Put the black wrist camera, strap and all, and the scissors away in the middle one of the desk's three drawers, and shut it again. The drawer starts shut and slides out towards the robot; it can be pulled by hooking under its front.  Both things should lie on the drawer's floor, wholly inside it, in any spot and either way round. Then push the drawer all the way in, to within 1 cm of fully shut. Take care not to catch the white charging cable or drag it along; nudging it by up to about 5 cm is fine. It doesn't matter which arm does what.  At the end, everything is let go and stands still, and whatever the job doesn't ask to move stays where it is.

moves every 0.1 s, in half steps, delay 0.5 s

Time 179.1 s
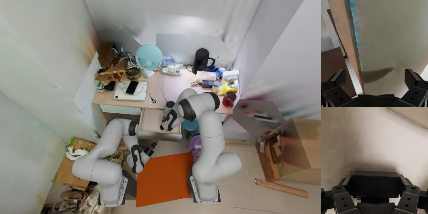C557 R508832419499600498533499406060e541675370 L486832390562462569495410456085e428745375

R501500494
R503500495
R505498496
R504498497
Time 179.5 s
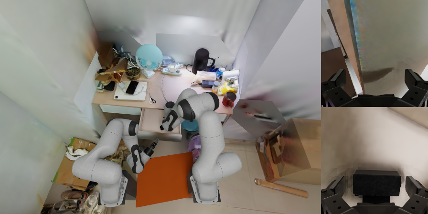C557 R507832419500600500534500406085e541675370 L486832390562462569495410456085e428745375

R504498497
hold
R501468498
R501438498
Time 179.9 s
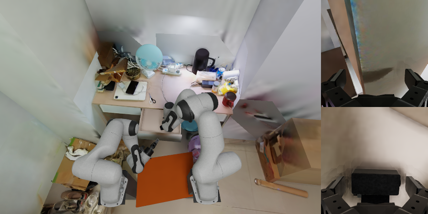C557 R507832419501600500533500406085e539675370 L487832390562463569495410456085e428745375

R501392498
R503352495
R504324489
R508358486
R511360481
